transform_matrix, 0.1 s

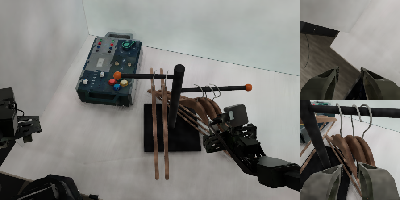R 302 -139 189, 79 33 -51, 39 -92 1, 21. L 153 440 183, 5 30 -95, 50 -83 -24, 39. Camera -88 5 835, 56 8 -82, 14 -99 0
right matrix: 0.470 0.385 0.794 0.302 0.202 -0.923 0.328 -0.139 0.859 0.006 -0.512 0.189; gripper: 0.021
left matrix: 0.865 0.499 0.047 0.153 0.465 -0.834 0.298 0.440 0.188 -0.236 -0.953 0.183; gripper: 0.039

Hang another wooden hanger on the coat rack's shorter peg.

right matrix: 0.454 0.450 0.769 0.307 0.243 -0.893 0.378 -0.149 0.857 0.016 -0.515 0.185
left matrix: 0.866 0.497 0.047 0.153 0.463 -0.835 0.297 0.440 0.187 -0.236 -0.954 0.183; gripper: 0.040
